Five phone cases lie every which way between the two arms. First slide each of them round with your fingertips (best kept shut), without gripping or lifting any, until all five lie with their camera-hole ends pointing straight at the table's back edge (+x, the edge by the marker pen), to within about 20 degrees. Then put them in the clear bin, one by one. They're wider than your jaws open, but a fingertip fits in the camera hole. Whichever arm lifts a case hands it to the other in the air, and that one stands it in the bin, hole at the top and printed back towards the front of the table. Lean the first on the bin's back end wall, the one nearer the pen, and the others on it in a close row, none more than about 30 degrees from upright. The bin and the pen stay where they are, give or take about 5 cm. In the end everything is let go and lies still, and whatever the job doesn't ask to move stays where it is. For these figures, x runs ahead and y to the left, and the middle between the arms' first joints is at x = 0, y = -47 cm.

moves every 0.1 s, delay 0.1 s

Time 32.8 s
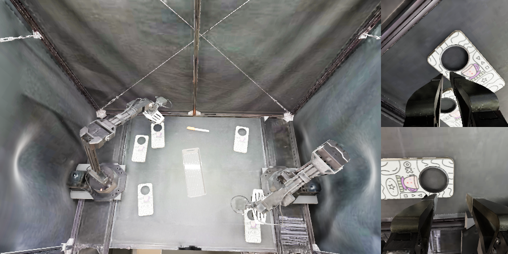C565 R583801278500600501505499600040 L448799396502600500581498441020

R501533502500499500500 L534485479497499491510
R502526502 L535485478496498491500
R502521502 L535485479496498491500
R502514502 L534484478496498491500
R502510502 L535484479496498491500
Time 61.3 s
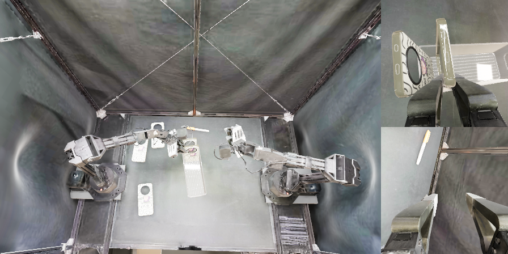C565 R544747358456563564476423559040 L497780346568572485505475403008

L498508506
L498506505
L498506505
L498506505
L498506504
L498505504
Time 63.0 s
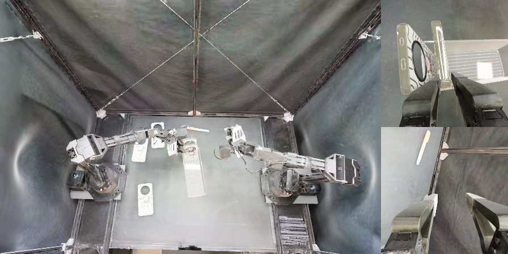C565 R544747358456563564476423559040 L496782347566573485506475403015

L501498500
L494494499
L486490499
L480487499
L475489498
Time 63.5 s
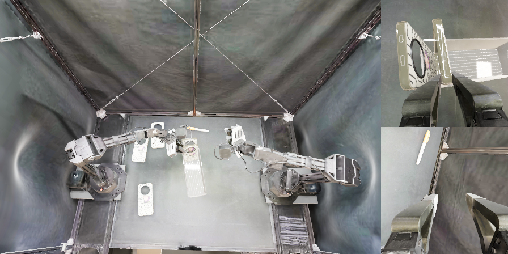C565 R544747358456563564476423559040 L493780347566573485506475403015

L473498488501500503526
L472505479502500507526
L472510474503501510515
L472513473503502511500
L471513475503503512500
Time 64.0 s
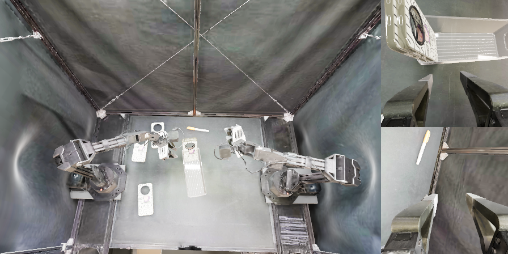C565 R544747358456563564476423559040 L483781342560579487509477403040

L470513476504502512500
L470513475504502512500
L470513476504503512500
L470514475503503513500
L470514474503503513500
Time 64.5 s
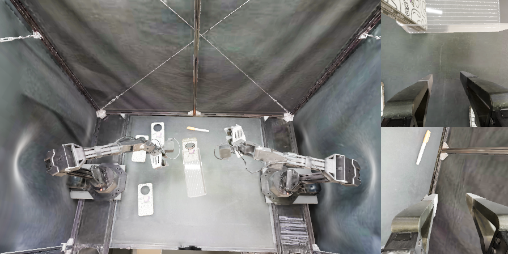C565 R544747358456563564476423559040 L469787331543590490513483402040

L469514474504503513500
L469514474504503513500
L469513475503503512500
L470512475503503513500
L469511475503502513500
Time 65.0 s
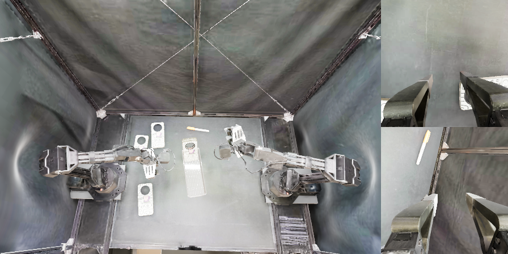C565 R544747358456563564476423559040 L457791321526596493514489402040

L469511475503503513500
L469511476503503513500
L472510479503502512500
L478508484503502509500
L481507487502502508500
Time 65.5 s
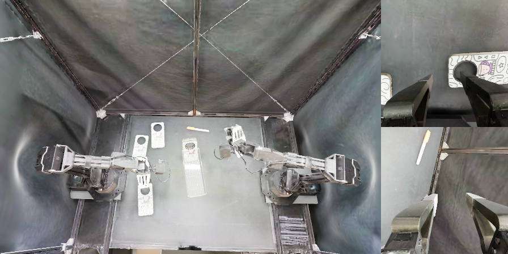C565 R544747358456563564476423559040 L447794312511599497514495401040

L482507489502502507500
L484507490502502506500
L486506491502502506500
L488505493501501505500
L491508496501501503500
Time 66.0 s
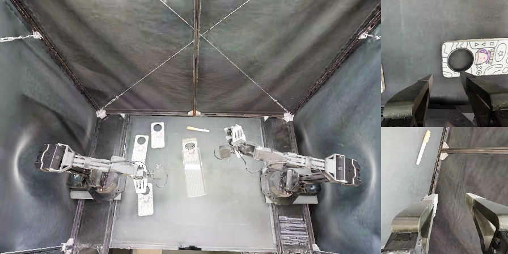C565 R544747358456563564476423559040 L442795308502600499513499401040

L493511499
L495512500
L495512500
L495509500
L495506500
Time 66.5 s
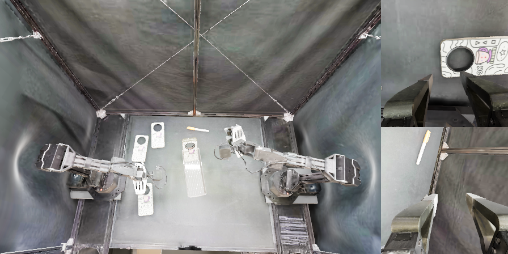C565 R544747358456563564476423559040 L441798307503600499514499401040

L495506499
L496505500
L495505499
L496504500
L497503499
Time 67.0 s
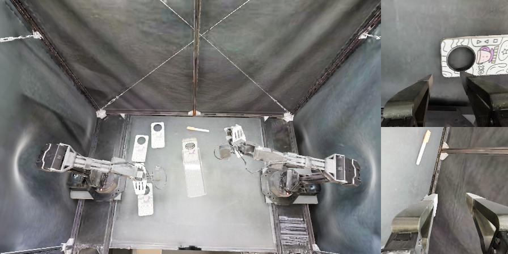C565 R544747358456563564476423559040 L440799307501600499513499401040

hold
hold
hold
R490501498494503503500 L500513501
R481503496487506505500 L501525501
R475502494483509507500 L500531501
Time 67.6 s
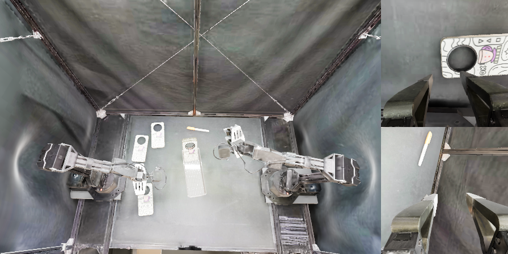C565 R541748358457567561479427565040 L440803307501600500513500401040

R473501495481510508500 L500532501
R472500494480510509500 L500525501
R472500494480511509500 L499519501
R473500494480511509500 L500511501
R472500494481510508500 L499508501
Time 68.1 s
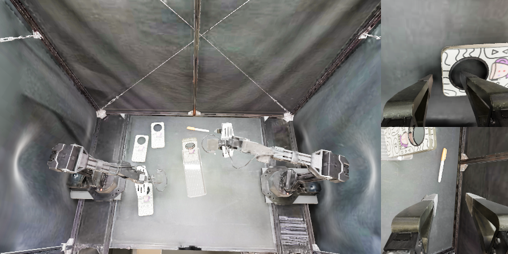C565 R531750356457577548496445583040 L440813307501600500513500401040

R472499494481510509500 L500504501500501501488
R471499493480510509500 L499503501500500501487
R472498493480510509500 L500501501500500500492
R472498494481510509500
R472498494481510509500 L500500501500500500472
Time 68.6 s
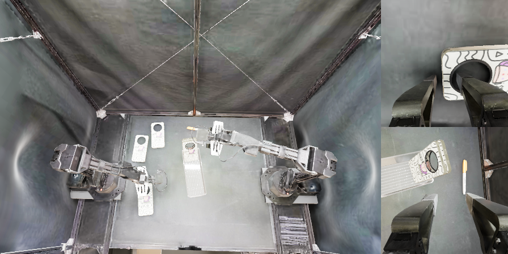C565 R518753353454584530516475595040 L440814307500600500512500401028

R471497494481510509500 L500500501500500500472
R471495493481510509500 L500500501500500500486
R471495493481510509500 L500500501500500500489
R472496493481510509500 L500487501500500500489
R472495494481510510500 L500474502500500500489
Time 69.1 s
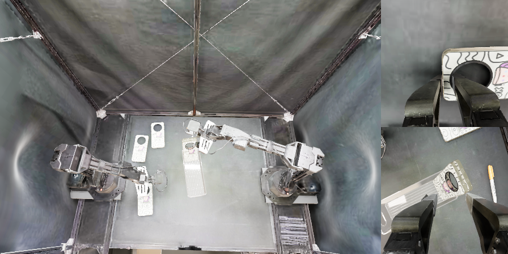C565 R506756350449585513532505594040 L439814307499600500512500401012

R474494494482509509500 L506463508503503497490
R475493496484508509500 L511460515506506494490
R479491496487507508500 L513463516507506494490
R480492496488507508500 L513464520508507493490
R479491496487507508500 L516463523509509492490
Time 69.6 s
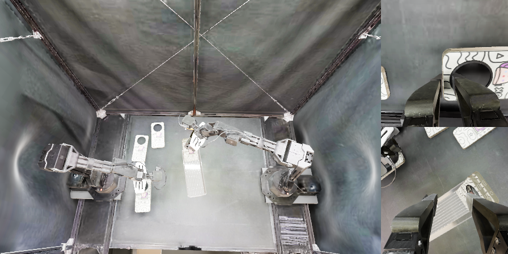C565 R496758348442581500542530585040 L440800312503600507504507400012

R480490497488507508500 L514466523509508492490
R480490497488507508500 L515465523509508492490
R479490497487507508500 L515462524510509491490
R481490496488506507500 L514465522509508492490
R480489497488507508500 L515464523510507491490
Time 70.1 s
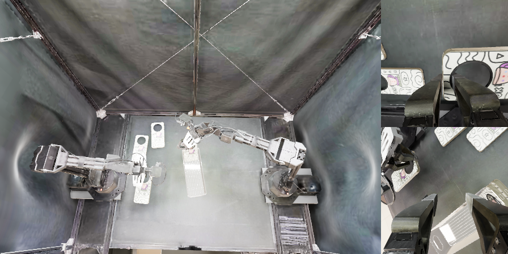C565 R488759346436576491548549573040 L445787322515597519490521403012

R479489497487507508500 L515462524510508491490
R480489498488507508500 L514464523509508492490
R480489498488507508500 L514463523509508492490
R478488497487508509500 L514462525510508491490
R481487498488507508500 L513466521509507492490
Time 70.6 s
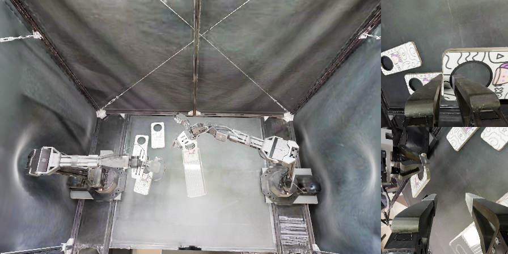C565 R479761344429568484551566556040 L450774331527592529479535409012

R479487497487507509500 L513468522509506492490
R477487496485508509500 L514469523508507491490
R483487496490506508500 L512476518506504493490
R491485498496503505500 L511481518505503493490
R496484499499501504500 L513483517505504494490
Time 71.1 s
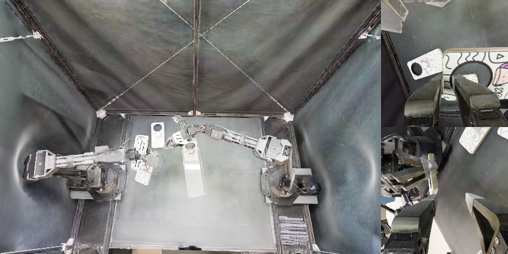C565 R472762343423560481550577539040 L453766339537586535473546415012

R498485498500500503500 L512484520505504493490
R499486498500500503500 L510487515504502495490
R499485498501500503500 L509490512503502495490
R499487498501500503500 L510491511503502496490
R500488498 L509492511502501496490
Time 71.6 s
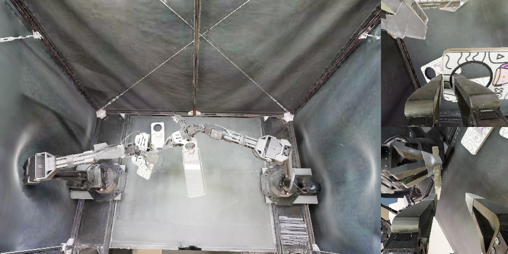C565 R472761343422560481550578538040 L456763345543582537470552420012

R500488498 L508493511502501496490
R500492497 L508492510502501496490
R500496498 L508493510502501496490
L507493509502501496490
L506494507501500497490
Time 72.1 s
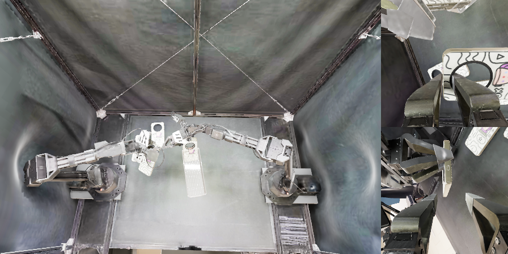C565 R472758343421558481548579538040 L458763349546580538469555422012

L505494504
L504495502
L504494502
L504494502
L504494502
L504495502
L502496501
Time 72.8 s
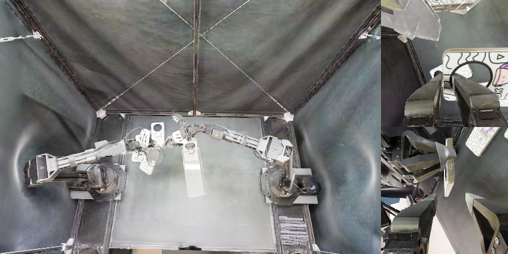C565 R472758343421558481548579539040 L458762349547580539470555422012

L501498501
hold
hold
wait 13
R492507495499501501500
R484515488499502502500
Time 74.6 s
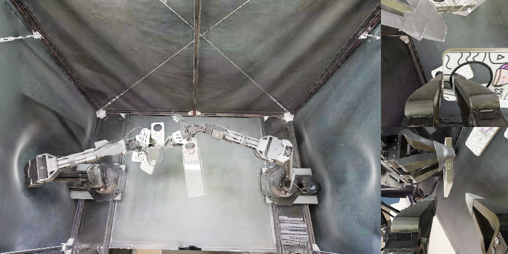C565 R471758343420558481548579538040 L459761350547579539470556422012

R478520485498502502500
R475526485
R478524490
R480517495
R486510497499501500488
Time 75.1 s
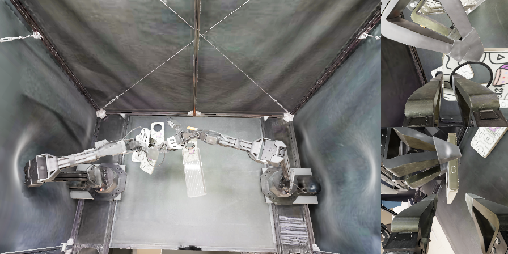C565 R463764339419555482547580537040 L459761350547579539470556422012

R491507498499501500488
R494505498499500500493
R495506499
R496506499
R496505499
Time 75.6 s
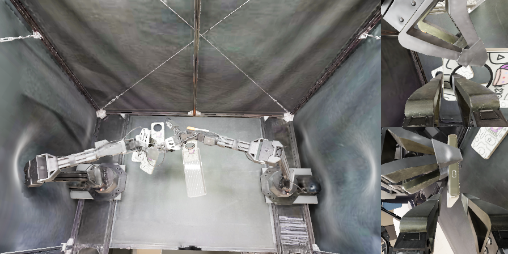C565 R462765338418555483547581536028 L459761350547579539470556422012

R497503499500500499471
R499502498500500499471
R499501498500500500485
R500502498500500500490
R500502499500500500490
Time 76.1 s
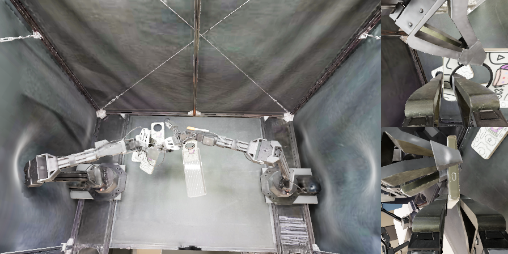C565 R461766339418555483547581535011 L459761350547579539471555422011

R500502499500500500490
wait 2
L500500499500501500517
R501502499 L500498499500501500517
L494489494500500499513
R501500502 L487480489
R501500503 L478481484499499500514
R501500503 L474488481498499501514
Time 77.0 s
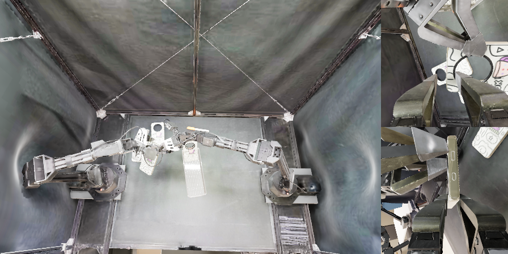C565 R461766337418555482547581536011 L454757347547579539471555422032

R511499505505496500490 L470499487496497503508
R521498505511491501490 L467510492494495505500
R529493508514488502490 L475522506492493507500
R532485511515488503490 L484528518492493508500
R533484510515488503490 L493530526491492507500
